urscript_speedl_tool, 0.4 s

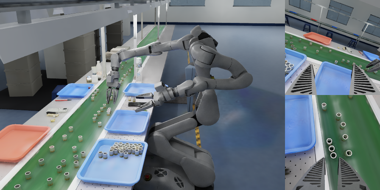R -240 752 1905, -12 94 -33, -95 -1 33, 41. L -34 618 1537, -93 35 13, 2 -31 95, 118. Camera 819, 0 34 94, 100 0 0

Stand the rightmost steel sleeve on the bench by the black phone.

speedl(in_tool([0.006, 0.007, 0.016, 0.03, -0.02, -0.03]), a=5) # right
rq_move(170) # right
speedl(in_tool([0.000, 0.000, 0.000, 0.00, 0.00, 0.00]), a=5) # left
rq_move(3) # left
